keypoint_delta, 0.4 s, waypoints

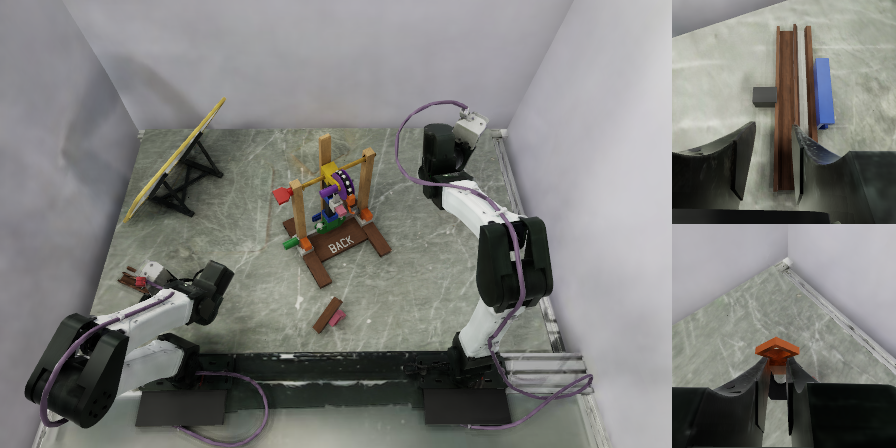R 320 768 664, 61 28 74, 77 0 -64, 14. L -405 923 343, -84 38 38, 41 -1 91, 35. Camera 963, 1 86 51, 100 -1 0

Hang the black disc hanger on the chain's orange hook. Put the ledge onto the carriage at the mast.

R466477456474498512457498536 L503493508507512502503513494
